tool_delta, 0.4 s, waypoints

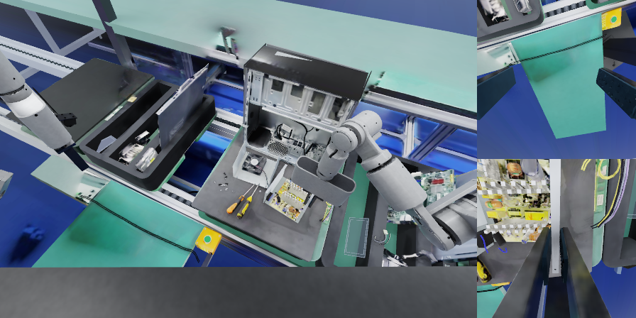R 234 698 328, 0 100 0, 82 -1 -58, 8. L -421 461 348, 1 100 -4, 75 -4 -66, 94. Base. Camera 788, 0 81 59, 100 0 0

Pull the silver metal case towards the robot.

R480504502501500500492 L500500500500500500500 B500500500
